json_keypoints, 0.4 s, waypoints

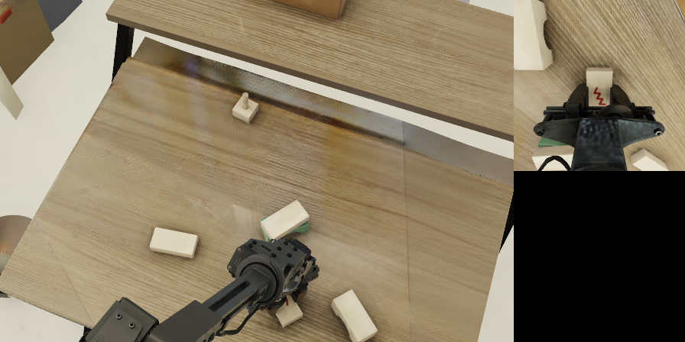R 232 -50 23, 0 -1 -100, -76 64 0, 29. Camera 4 -102 847, 42 16 -89, 36 -93 0
{"arm": {"points": [231.8, -49.7, 143.2, 250.5, -66.2, 23.3, 213.2, -34.8, 23.1]}}

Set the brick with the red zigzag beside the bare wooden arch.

{"arm": {"points": [231.2, -50.7, 138.8, 253.9, -69.4, 18.7, 208.2, -31.2, 18.9]}}
